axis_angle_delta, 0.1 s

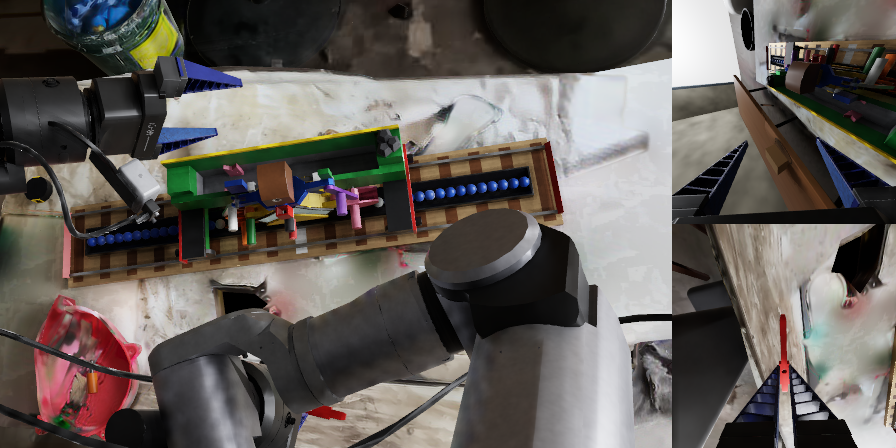R 130 -28 59, 0 0 -100, 98 -18 0, 14. L 460 52 206, 26 -77 -58, -19 55 -81, 102. Camera 142 -205 855, 26 17 -95, 3 -99 -17

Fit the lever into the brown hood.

right position: 0.2 0.1 0.2; rotation: 0.44 -0.82 -0.38 0.2; gripper: 0.0
left gripper: 10.3
